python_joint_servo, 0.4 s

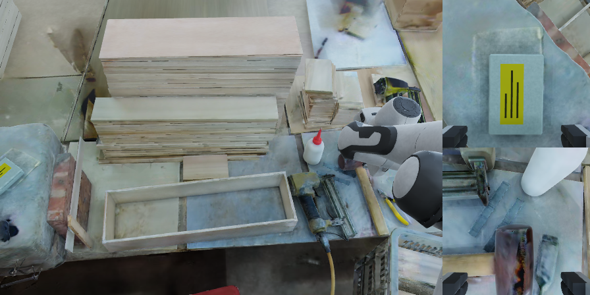R joints -15 66 8 -81 -7 156 -68, 712 -424 116, 16 5 -99, 95 28 17, 78. L joints 7 -2 26 -155 2 153 100, 345 552 338, -1 0 -100, -41 -91 1, 78. Camera 44 -76 1059, 54 9 -84, 16 -99 0
right.servo_j([-0.258, 1.159, 0.146, -1.416, -0.115, 2.717, -1.182])
right.gripper.move(0.078)
left.servo_j([0.114, -0.033, 0.457, -2.697, 0.032, 2.662, 1.748])
left.gripper.move(0.078)

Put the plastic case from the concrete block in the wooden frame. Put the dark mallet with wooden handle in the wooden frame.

right.servo_j([-0.262, 1.189, 0.150, -1.388, -0.121, 2.717, -1.197])
left.servo_j([0.112, -0.019, 0.457, -2.695, 0.016, 2.674, 1.759])
